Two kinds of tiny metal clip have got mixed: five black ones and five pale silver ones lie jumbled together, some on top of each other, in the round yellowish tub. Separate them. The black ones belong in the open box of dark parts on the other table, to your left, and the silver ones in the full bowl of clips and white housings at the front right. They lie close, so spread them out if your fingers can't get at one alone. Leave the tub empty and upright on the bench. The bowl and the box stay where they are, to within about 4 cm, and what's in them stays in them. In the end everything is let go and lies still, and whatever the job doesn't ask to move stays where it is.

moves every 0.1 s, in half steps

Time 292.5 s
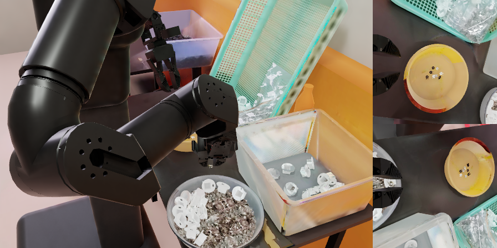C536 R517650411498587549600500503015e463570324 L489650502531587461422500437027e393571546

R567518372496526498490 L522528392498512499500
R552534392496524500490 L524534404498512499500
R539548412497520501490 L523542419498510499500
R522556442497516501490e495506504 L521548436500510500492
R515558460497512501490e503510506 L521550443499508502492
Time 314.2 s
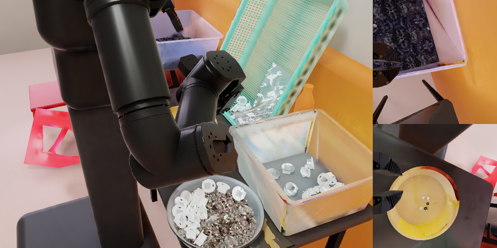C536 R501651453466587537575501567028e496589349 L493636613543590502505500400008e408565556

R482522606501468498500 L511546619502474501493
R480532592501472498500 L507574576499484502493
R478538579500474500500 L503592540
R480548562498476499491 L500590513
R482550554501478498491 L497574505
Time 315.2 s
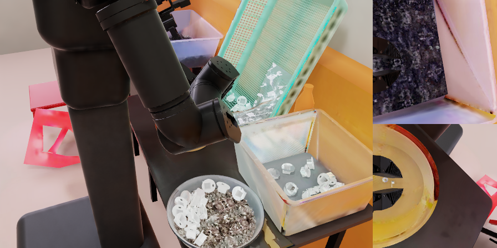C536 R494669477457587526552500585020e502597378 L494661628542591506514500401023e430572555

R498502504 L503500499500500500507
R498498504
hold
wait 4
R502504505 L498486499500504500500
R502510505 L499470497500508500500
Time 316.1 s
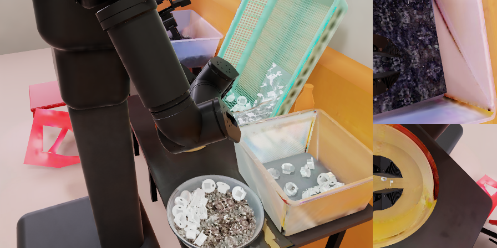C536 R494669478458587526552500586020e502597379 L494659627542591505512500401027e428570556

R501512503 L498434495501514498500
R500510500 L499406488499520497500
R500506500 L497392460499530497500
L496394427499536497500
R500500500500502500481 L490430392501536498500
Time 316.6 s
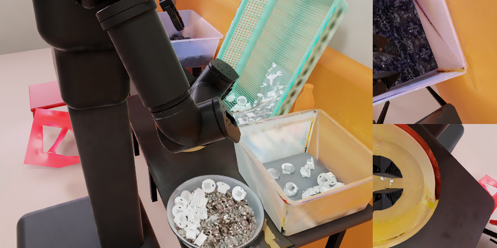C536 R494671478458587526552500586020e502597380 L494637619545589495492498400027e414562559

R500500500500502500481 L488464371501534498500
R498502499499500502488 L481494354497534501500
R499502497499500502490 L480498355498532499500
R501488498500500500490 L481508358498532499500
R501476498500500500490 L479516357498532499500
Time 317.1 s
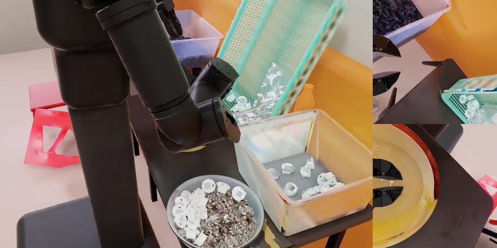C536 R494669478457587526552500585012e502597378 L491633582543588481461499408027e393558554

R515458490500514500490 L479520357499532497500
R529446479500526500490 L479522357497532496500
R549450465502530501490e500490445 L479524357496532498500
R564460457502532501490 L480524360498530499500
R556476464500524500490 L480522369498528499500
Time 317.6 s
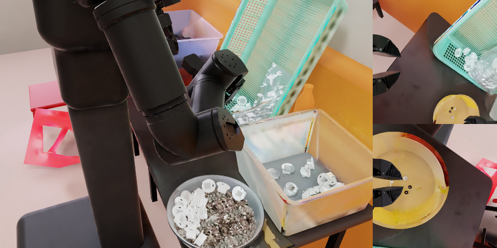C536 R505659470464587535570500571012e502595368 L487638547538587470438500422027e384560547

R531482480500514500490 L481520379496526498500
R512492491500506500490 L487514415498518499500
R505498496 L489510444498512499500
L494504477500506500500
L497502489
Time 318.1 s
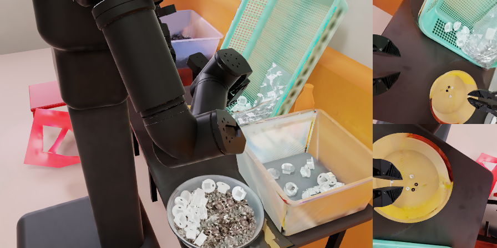C536 R508657469466587536573500568012e501595366 L485641532536587465429500429027e383560546

hold
hold
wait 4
R497494489500504500490 L502502492498506499500
R494490477500508500490 L503504486498512499500
R490480447500516500490 L504508471500524500500
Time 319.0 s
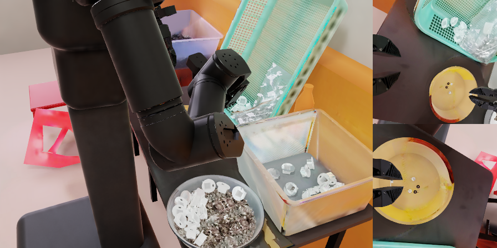C536 R507656465468587538576500565012e499593360 L485642529533586462425500434027e385559548

R488472421500522500490 L509512457502534501500
R489472394498528499490 L513516441500546500500
R491472382498532499490 L515518433500554500500
R500482373499534502490 L516520432502556501500
R510488371499534502490 L522518430500556500500
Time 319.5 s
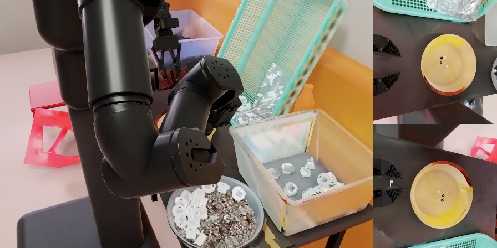C536 R507650436479587545591501541012e486580335 L488646513512587452403499474027e400562555

R529498370496534498490 L526516427498554499500
R541502374496536498490 L525516429499554497500
R552508374497536501490 L525518429499554497500
R557510374496534500490 L524518431498554499500
R561516374494536499490 L523522437500556500500
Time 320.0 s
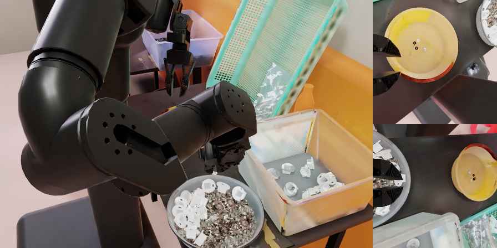C536 R519651406494588548599500511012e470562319 L492651494487586451403500525027e419580547

R555518382497538501490 L522526442501556498500
R544536401498534499490 L522536442500554500500
R532550420498528499490 L524544443500554500500
R517554448499520502490 L522548451500550500492
R511552467497516501490 L521546461500548500492e605502461
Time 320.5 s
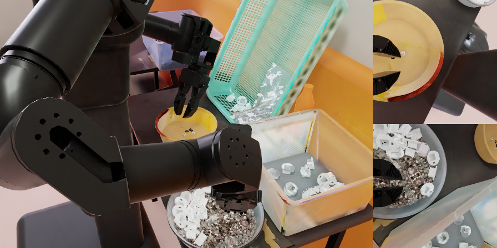C536 R528661385506588546599500487012e460562320 L497661479466586462426501568024e442589536

R504540488500508500490 L515542476502534501493e581492476
R499532497 L512534491503520499500
R500516500500500500518 L502532496502508501500
R499506502500500500518 L499530497
R501500503500500500514 L500516500
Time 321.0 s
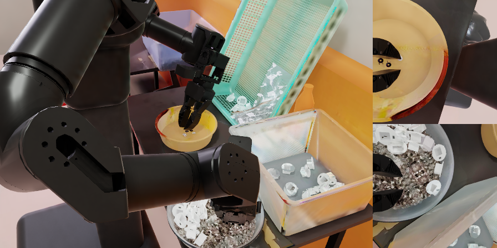C536 R528666384507588546599500485025e460565322 L499669477462586467436500576019e453589532

R501500503500500500506 L500504500e507494504
hold
hold
hold
hold
R499486502500496500500 L500506500
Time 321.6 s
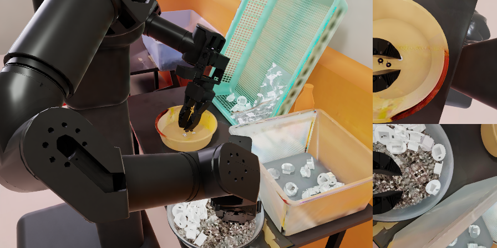C536 R528666384507588546599500485028e460565322 L499669477462586468436500577019e454588532

R498470504502492501500 L500512500
R490438515503478499500 L500514500
R478412529503466499500 L500512500
R461428556503462499500 L500506500
R446456575503464499500
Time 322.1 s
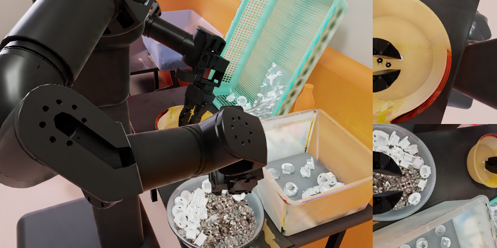C536 R522651393496587548600500509028e462558318 L499672477462586467436500576019e455588531

R451478562504474502500 L500502500500502500481
R467490541504484502500 L500502500500502500481
R486498517501492498500 L500500500500500500488e506492506
R494498506 L500500500500500500489e505492507
L500490504502500501489
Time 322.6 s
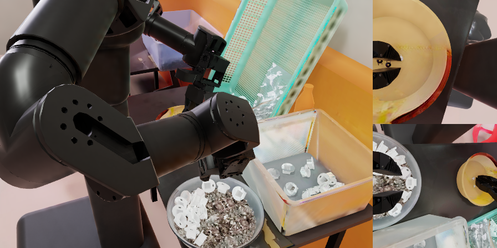C536 R516649400491587549598500519028e465558318 L499671477461586468436500577012e455588532

L500478500
L502472496498486499490
L502474496498472499490
L498474504498458499490
L499470506498450499490
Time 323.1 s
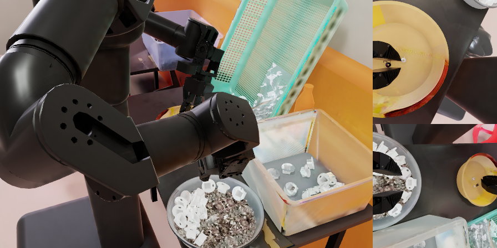C536 R516649400490587549598500519028e465558318 L500665478470587460420500559012e446587538

L501472514498446499490
L502474517497446501490
L502476522497446501490
L503478524498446499490
L500480521500452500490
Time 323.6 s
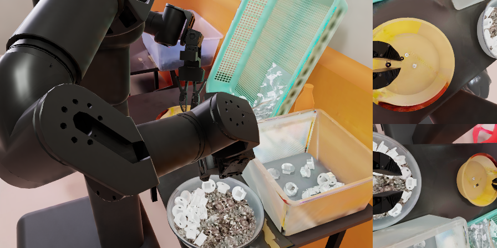C536 R516649400490587549598500519028e465558318 L502659485494587451401500513012e428584545

L499484515499460502490
L499488506497474501490
L497494505498484499490
L497496501500492500490
hold
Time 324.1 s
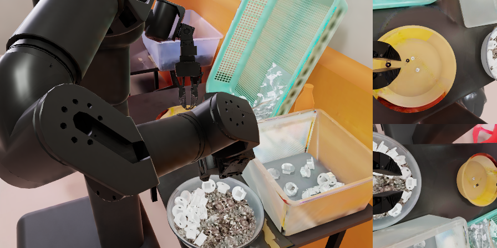C536 R516649400490587549598500519028e465558318 L502657487503587450400500495012e421583546

L500500496
hold
hold
hold
hold
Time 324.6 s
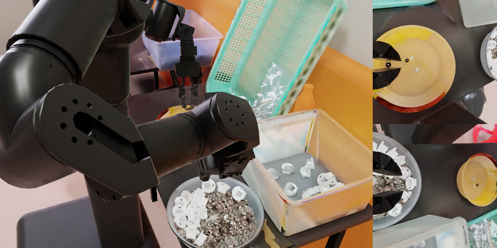C536 R516649400490587549598500519028e465558318 L502657487502587450400500495012e422583546

hold
hold
L493494512500494500490
L488486523500490500490
L474470556499478502490
L468458580501468503490
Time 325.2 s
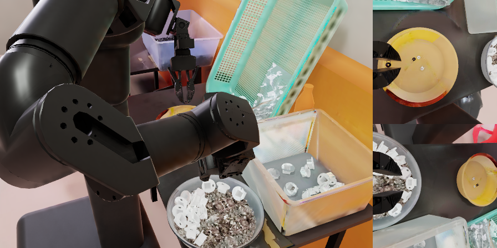C536 R516649400490587549598500519028e465558318 L499653495508586450401499483012e415576550

L471458614504460502490
L475458623502458501490
L484468639505456503490
L490474640505456503490
R497500510 L492476641504456502490
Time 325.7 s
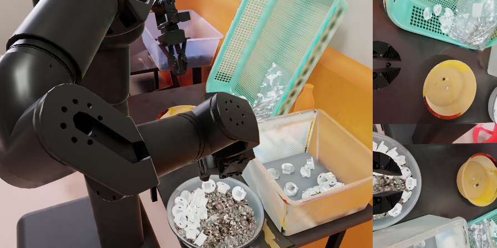C536 R516649400491587549598500519028e465558318 L495643527525587458416498445012e402554559

R495500518500498500500 L490478645503458504490
R487498541500494500500 L489480637504460505490e485442508
R490498531 L490492586504476505490e475500491
R485496544502494501500 L489488592501468503490
R478498570499490502500 L493480626502458501490
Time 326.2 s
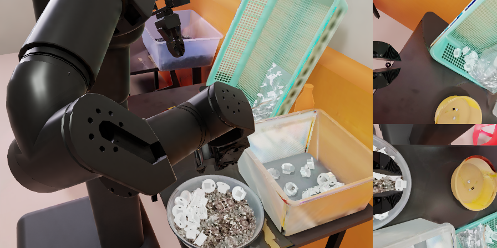C536 R514649407489587548597500522028e469560319 L494639553533589468434497425012e398544561

R469492599502484501500 L497472644503454499490
R470494611502482501500 L497474641502454501490
R474498616502482501500 L497474644504454502490
R486500619504482500500 L496480646504454502490
R493506619502482501500 L492488646504456502490
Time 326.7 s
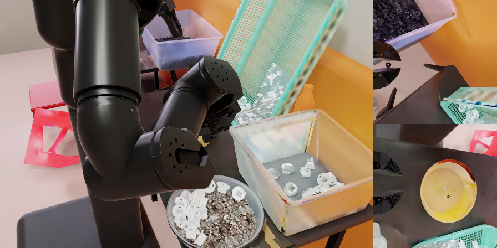C536 R508649436481587546593500538028e484580333 L492634593542590487475498403012e399546561

R502512615500484500500 L483504645504456502490
R508512616503484499500 L480512642504456502490e542516511
R505510566502490501500 L483508591503472504490e521538500
R503514563500490500500 L501522573501472498490
R500524584499484502500 L496536600503464499490
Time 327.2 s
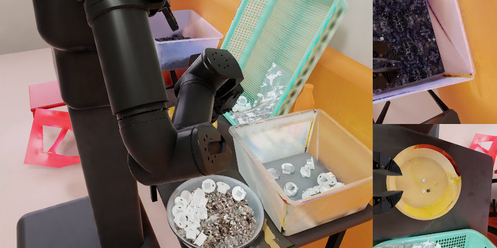C536 R509652459476587544588500548028e494592353 L487639621542591503507500400012e408551562

R494534592500484500500 L492572573498476499490
R493544576498488499500 L505586541499494497490
R481552560499488502489 L500586516
R481554551500488500489 L499570506
R486548531498492499492 L499546506
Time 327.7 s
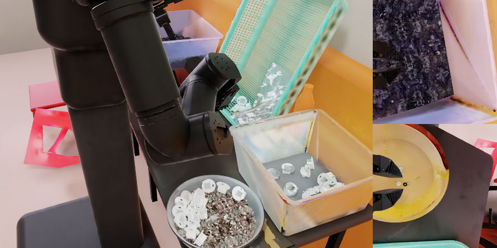C536 R506663475471587541582500557021e498598370 L487657629542591506513500401012e422565559

R492538519 L500534500
R498530508 L502514501500500500517
R498524504 L500504500500500500517
R497514501 L502500501501500498514
R497504501 L503500499501500498506
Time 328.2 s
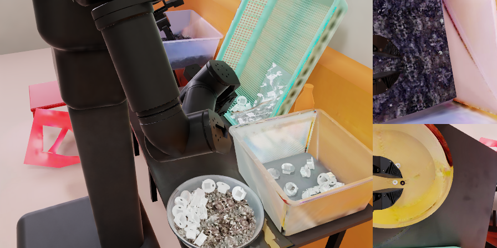C536 R506670477472587540581499558018e497599373 L487661630542591506514500401026e425567558

R496500503
R496500503
R496500503
R496500503
hold
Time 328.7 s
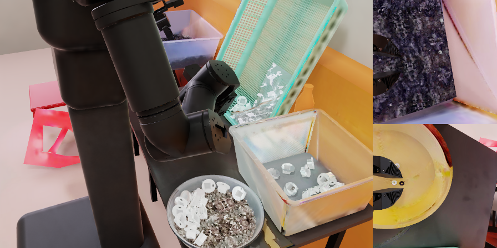C536 R505670477471587540581500558018e497599374 L487661629542590506513500401027e424567558

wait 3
R499504502 L500484500500502500500
R499510502 L499470497500506500500
R499512502 L501432494498516499500
R500510500 L500406487498522499500
R500506500 L507392461502530496500
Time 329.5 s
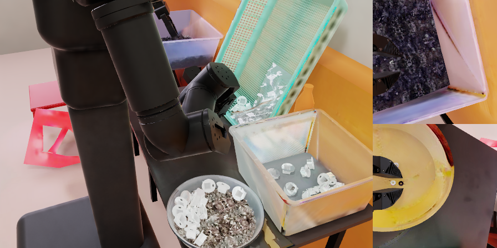C536 R505672478471587540581500559018e497599374 L487648628543590501504499400027e417560561

L511398424499536497500
R500500500502500501482 L514438385498536499500
R500500500502500501482 L514468373500532500500
R504502497500500500489 L500500407498522504500
R502502496 L489512406499524506500e531394510
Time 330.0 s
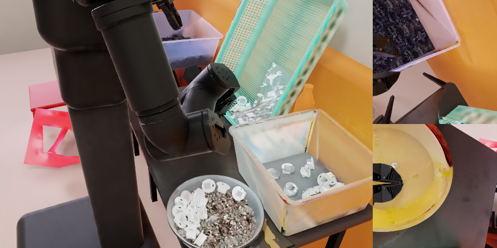C536 R505672478470586541581500559000e497599374 L492631603546588488476499403027e407531565

R502502496 L495510375499528502500
R502486496 L485516355499532502500
R502472496 L479522350496530500500
R501444482 L479520357498530499500
R504424463 L481522358498532499500
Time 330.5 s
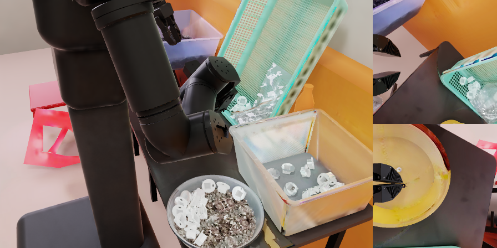C536 R505664474471587540581500559000e498598371 L490635568542588477451500413027e411516565

R504438463 L479526357496532498500
R502458471 L479526354496530498500
R499480486 L478524368496526498500
R497492496 L483518380496524498500
R496496500 L490512417498516499500
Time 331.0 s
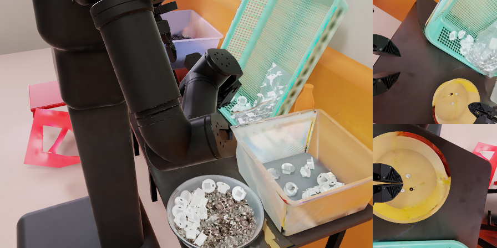C536 R506657469471587540581500559000e498596365 L485640536536587466432500427027e411518565

R497498501 L494506447498510499500e490524501
L498504478e491516500
L502500492
hold
hold
R499498502500500500522
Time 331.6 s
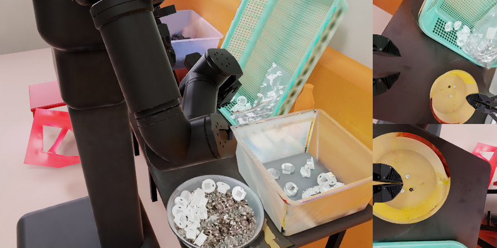C536 R506657469471587540581500559002e498596364 L484641532535587465429500429027e410521565

R500498500500500500522
R499498502500500500518
R500500500500500500507
hold
hold
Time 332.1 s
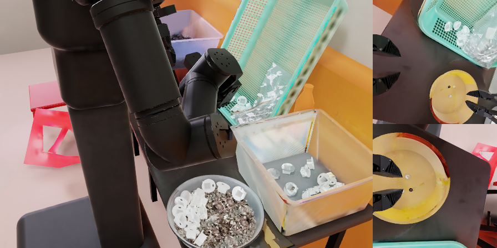C536 R506657469471587540581500559022e498596365 L485641532535587465429500429027e410521565

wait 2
R502508505500508500493
R503514511500514500493
R502532522499530502495
R506548531500546500500
R498548529499544502500
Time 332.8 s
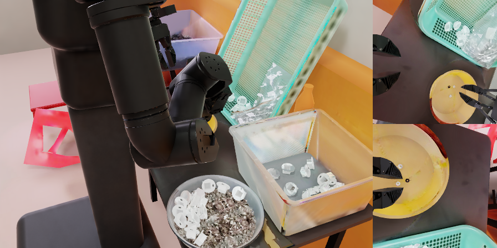C536 R508664475483587547593499537016e490600369 L485641532535587465429500429027e410521565

R495542522498538504500
R500534513499522502500
R495532504499508502500
R503524499
R498514499
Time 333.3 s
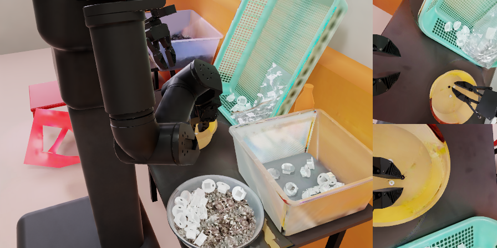C536 R507671477488587548597500523016e483602374 L485641532535587465429500429027e410521565

R500506500
Re508498498
R499502502502500501485e508498498
R501502498500500500485
R501500498500500500491
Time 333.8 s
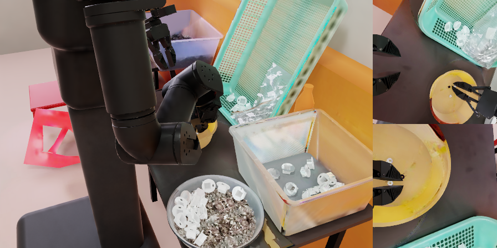C536 R508672477488587549597500523008e483602374 L485641532535587465429500429027e410521565

R498500499500500500493
R498500499500500500493
R500500500500500500493
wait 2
R500490500
R500480500
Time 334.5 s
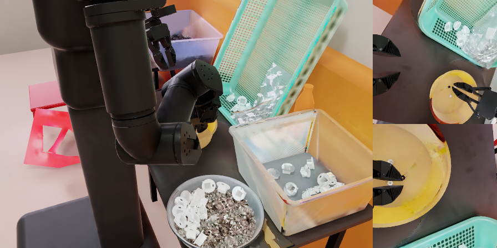C536 R507671477488587548597500523008e483602373 L485641532535587465429500429027e410521565

R497458494
R495442484
R485442465
R476452448
R476470455
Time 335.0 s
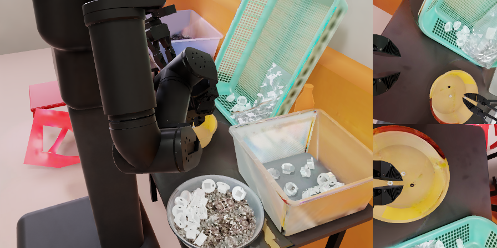C536 R504659469488587548597500523008e484600365 L485641532535587465429500429027e410521565

R486478475
R495490488
R499496497
hold
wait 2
R500492487
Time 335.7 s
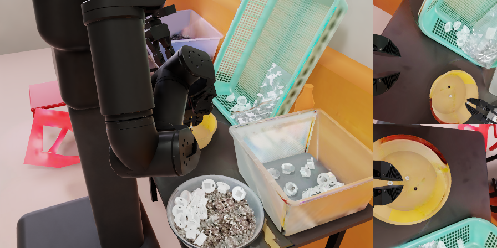C536 R503657466488587549597500523008e482598360 L485641532535587465429500429027e410521565

R501488473500504500493
R500480436498510499493 L503502490
R502470408498512499493 L505504482
R509472382499514502494 L515510456498504499500
R517476368499518502494 L520516438
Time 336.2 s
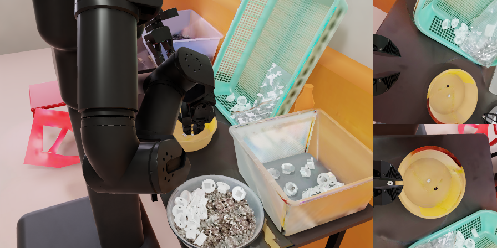C536 R504651445492587549599501514008e475590344 L487643527535587465429501430027e408529564

R528488360498518499494 L530520414497504501500
R532496360496518498494 L536522399
R541506356496520500494 L546518389495502497500
R547510357496518500493 L549516388496504495500
R552516353494518499493 L543524391497506496500
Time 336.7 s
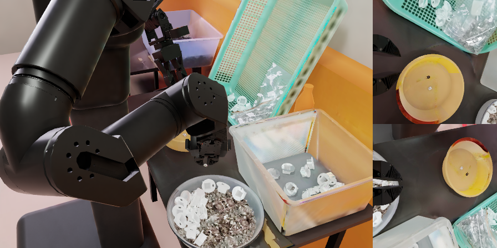C536 R514650412500587549600501499008e459570325 L496650503534587464426501432027e404567554

R550518357496520500493 L540530392498506499500
R540534379496518500493 L532538406497506501500
R534548398496516500494 L528544419497506501500
R520556434497514501494 L520554438499504502490
R511560454498510499494 L520556442500504500490
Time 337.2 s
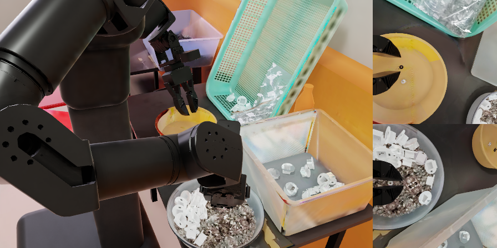C536 R522660387507588546599500486008e451564324 L504661483533586462424500435023e415585543

R503546481e510510503 L511548463500502500492
R500536491e513508500 L503540477
R500518500500500500522 L500534491
R500506500499500502522 L498526495
R502500501500500500517 L497514496
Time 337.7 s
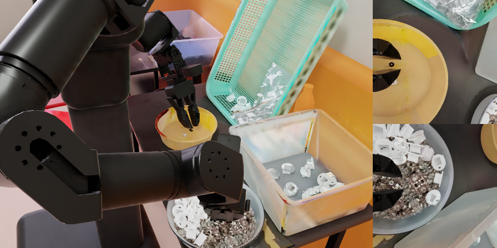C536 R523666385507588546599500485024e453566324 L506669479532586462424500435018e418589539

R501500503500500500507 L498506499
hold
hold
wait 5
R499486502500496500500 L501506498
R499474502502492501500 L501510498
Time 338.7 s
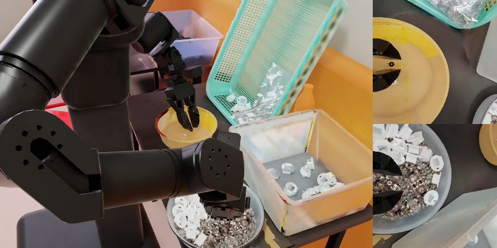C536 R522665386506588547599500486028e454565323 L506670479532586462423500436018e418589539

R494444511503478499500 L499510497
R489420521503466499500 L501508498
R478428549503462499500 L499506497
R472448569503462499500
R473472558504474502500 L501500498500500500482
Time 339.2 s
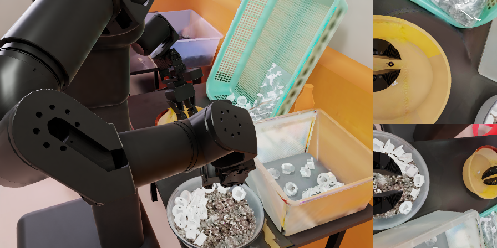C536 R518650397493587549599500514028e460559319 L506672478532586462423500436015e418589538

R484486539503484499500 L501500498500500500482
R491496518500492500500 L500500500500500500489
R496498507 L500500500500500500493
L500490500500500500493
L500478500500500500493
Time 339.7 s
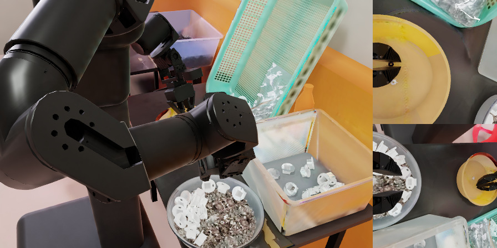C536 R516649400491587549598500519028e463560319 L505671478532587462423500436007e417589539

L491456500
L483440502
L462444500
L442452498
L447468497
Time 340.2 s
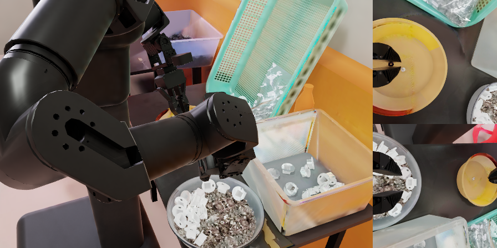C536 R516649400490587549598500519028e463560319 L497659478533587462423500436007e412584543

L465480497
L485490499
L494496499
hold
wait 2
L496492512499498502493
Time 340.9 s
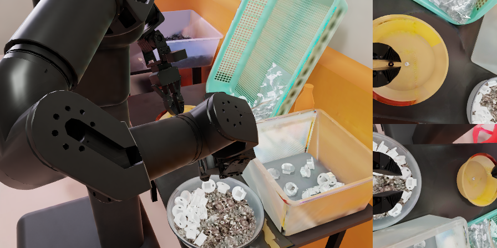C536 R516649400490587549598500519028e463560319 L494657478532586462423500436007e409582544

L494486524499496502493
L490474556502488501493
L485462578502482501493
L487458609502478501493
L490460624502476501493
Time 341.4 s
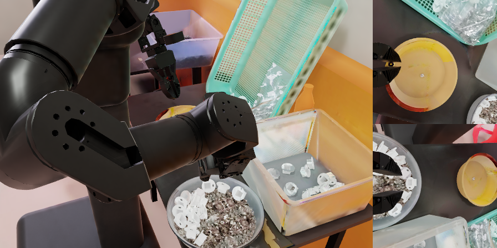C536 R516649400490587549598500519028e463560319 L491650493535587465431498427007e400572549

L497468637504474502493
L500476639504474502493e458440511
L503480642504472502493e462458500
L499480636501472503493
R498500508 L502480640504474502493
